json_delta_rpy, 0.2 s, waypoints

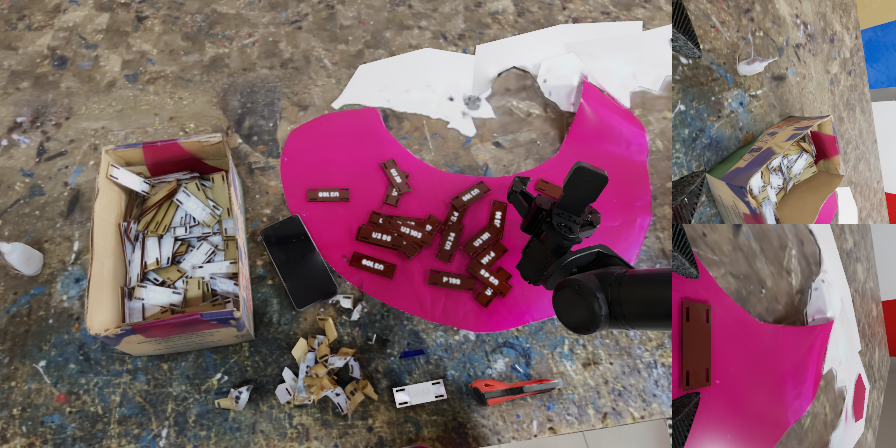R 531 -488 10, 69 -52 -50, -60 -80 0, 95. L 264 449 241, 75 -29 -59, -35 -94 2, 95. Camera 153 -17 757, 43 -6 -90, -14 -99 0

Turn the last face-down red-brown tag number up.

{"right": {"position": {"x": -3.2, "y": -8.8, "z": -0.2}, "rotation": {"roll": -0.5, "pitch": -0.2, "yaw": -0.8}}}
